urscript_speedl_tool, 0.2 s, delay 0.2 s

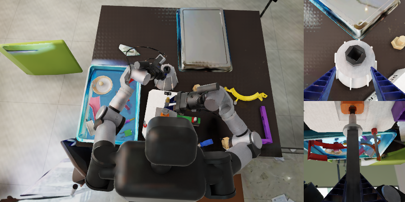R 69 1077 382, -70 71 11, -14 1 -99, 22. L 56 1158 642, 52 69 50, 69 0 -72, 66. Camera 1341, -1 94 35, 100 1 0

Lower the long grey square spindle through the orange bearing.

speedl(in_tool([0.020, 0.002, 0.018, 0.00, 0.00, 0.00]), a=5) # right
rq_move(255) # right
speedl(in_tool([0.000, 0.000, 0.000, 0.00, 0.00, 0.00]), a=5) # left
rq_move(94) # left
